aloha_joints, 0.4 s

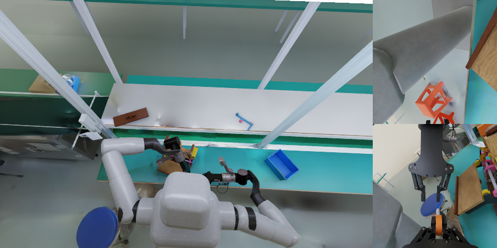R joints -27 58 -8 -115 55 19 61, 201 -86 173, -4 99 -16, 80 -6 -60, 9. L joints -94 31 110 -106 98 -49 47, 200 -16 190, -58 -42 -70, 79 -8 -61, 24. Camera 12 8 1196, 49 1 -87, 6 -100 2
[-1.635, 0.548, 1.923, -1.845, 1.703, -0.860, 0.820, 0.34, -0.474, 1.005, -0.147, -1.999, 0.958, 0.327, 1.067, 0.13]

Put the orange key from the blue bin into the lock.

[-1.635, 0.548, 1.924, -1.845, 1.703, -0.859, 0.819, 0.36, -0.453, 1.002, -0.151, -1.975, 0.954, 0.313, 1.074, 0.00]
